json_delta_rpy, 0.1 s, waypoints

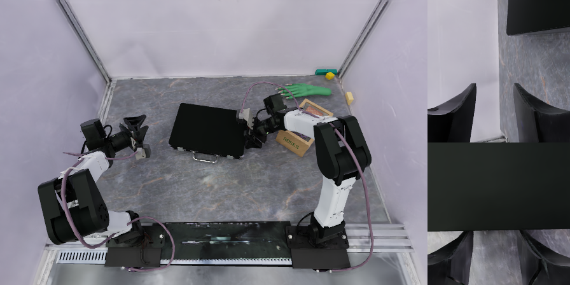R 369 -96 31, 11 71 -70, 98 -20 -5, 49. L 370 293 157, 63 -74 -24, -35 1 -94, 42. Camera -112 15 859, 49 3 -87, 1 -100 -3

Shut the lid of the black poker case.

{"right": {"position": {"x": 14.3, "y": 14.7, "z": 4.7}, "rotation": {"roll": -0.4, "pitch": -2.2, "yaw": -1.3}}, "left": {"position": {"x": -0.8, "y": -0.5, "z": -0.7}, "rotation": {"roll": -0.3, "pitch": 0.2, "yaw": -0.1}, "grip": 0.44}}
